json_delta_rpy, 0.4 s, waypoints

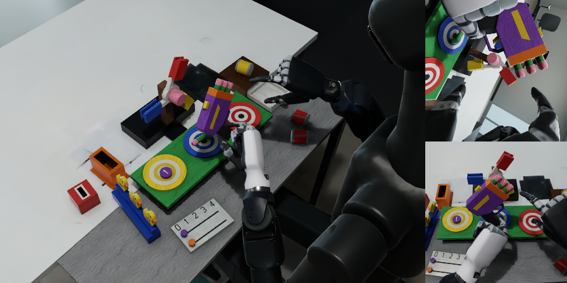R 380 -44 271, 79 43 -43, 23 45 86, 79, tips 13 78 172, 11 172 184, -2 93 119, -22 96 123, -41 100 123. L 406 50 183, 95 -1 -31, 16 -85 51, 28, tips 31 107 165, 32 157 173, 30 105 106, 50 108 102, 68 113 99. Camera -67 579 1036, 43 -45 -78, -72 -70 0

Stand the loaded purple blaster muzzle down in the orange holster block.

{"right": {"position": {"x": 0.7, "y": 47.0, "z": 18.8}, "rotation": {"roll": -12.9, "pitch": -6.9, "yaw": -1.1}, "grip": 0.91, "thumb": {"thumb_x": 0.0, "thumb_y": 0.8, "thumb_z": -0.1}, "index": {"index_x": 0.0, "index_y": -0.1, "index_z": 0.0}}, "left": {"position": {"x": 0.2, "y": -0.2, "z": -0.1}, "rotation": {"roll": 0.0, "pitch": -0.2, "yaw": 0.0}, "grip": 0.05, "thumb": {"thumb_x": 0.2, "thumb_y": -1.0, "thumb_z": 0.1}, "index": {"index_x": 0.0, "index_y": -1.5, "index_z": -0.2}}}
